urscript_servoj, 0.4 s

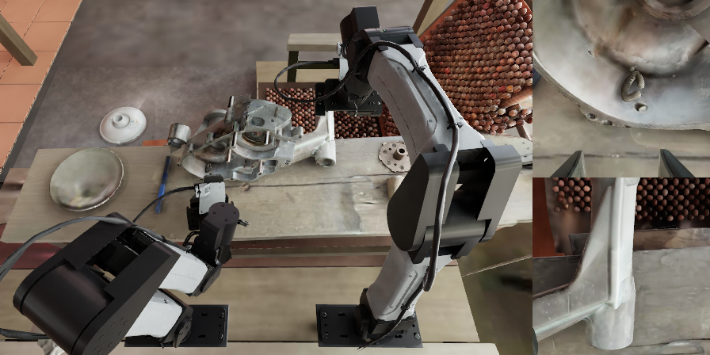R joints 7 109 102 -64 2 6, 434 -157 169, 32 1 -95, 0 -100 -1, 88. L joints -32 89 5 53 -43 -11, 289 155 46, 90 25 -37, 20 -96 -18, 37. Camera -7 6 696, 46 1 -89, 0 -100 -1
servoj([0.1178, 1.9032, 1.7833, -1.1211, 0.0342, 0.1096]) # right
rq_move(27) # right
servoj([-0.5566, 1.5461, 0.0820, 0.9315, -0.7554, -0.1912]) # left
rq_move(158) # left

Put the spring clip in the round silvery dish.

servoj([-0.5572, 1.5440, 0.0740, 0.9854, -0.7572, -0.1881]) # left
rq_move(161) # left
